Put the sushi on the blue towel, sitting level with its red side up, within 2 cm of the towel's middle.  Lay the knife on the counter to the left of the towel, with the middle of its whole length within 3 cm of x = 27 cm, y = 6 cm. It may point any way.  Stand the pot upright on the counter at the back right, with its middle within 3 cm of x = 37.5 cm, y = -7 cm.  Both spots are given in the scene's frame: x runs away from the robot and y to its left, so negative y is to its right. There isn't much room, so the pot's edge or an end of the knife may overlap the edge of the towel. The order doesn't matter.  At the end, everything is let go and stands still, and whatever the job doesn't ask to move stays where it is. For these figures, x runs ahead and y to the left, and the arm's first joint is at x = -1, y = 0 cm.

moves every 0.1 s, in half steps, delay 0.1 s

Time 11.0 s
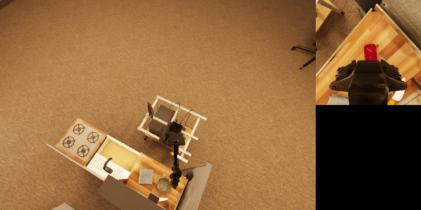C564 R528822251500600500477500597048

R512506492
R508504492
R504498492
R498496492
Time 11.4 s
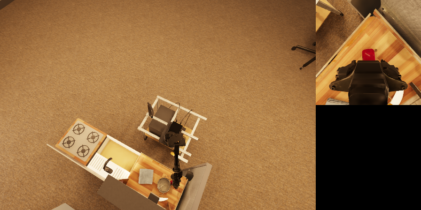C564 R529824251500600500475500597048

R498496492
R498498492
R498498494
R498498496
R498498496
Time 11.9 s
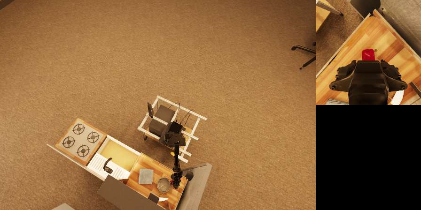C564 R529824251500600500476500597048

R498498496
hold
R498514498
R498528498
R496532500
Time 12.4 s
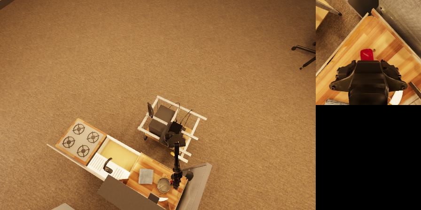C564 R529826249500600498476502597048

R498530504
R498522504
R500518506
R500510506502498500460
